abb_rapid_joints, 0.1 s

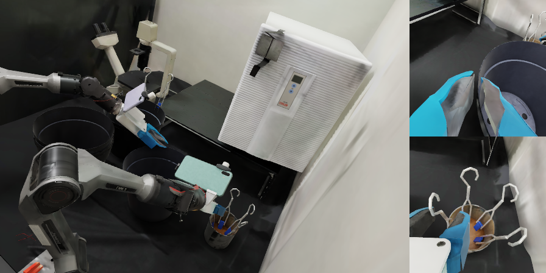R joints -40 78 -46 58 25 46, 372 -480 118, 76 -24 -60, -10 -96 26, 41. L joints -36 119 -110 -36 33 170, 451 -222 174, 38 -79 -49, -84 -52 18, 2. Camera -262 -538 775, 81 21 -55, 42 -86 28
T_ROB_R: MoveAbsJ [-39.6,77.6,-46.2,58.0,25.0,46.4], vmax, fine, tool0;
T_ROB_R: g_MoveTo 41.4;
T_ROB_L: MoveAbsJ [-35.9,119.3,-110.1,-35.6,33.2,170.4], vmax, fine, tool0;
T_ROB_L: g_MoveTo 2.2;

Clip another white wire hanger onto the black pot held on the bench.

T_ROB_R: MoveAbsJ [-39.8,77.5,-45.7,59.6,24.9,44.9], vmax, fine, tool0;
T_ROB_R: g_MoveTo 0.0;
T_ROB_L: g_MoveTo 0.0;
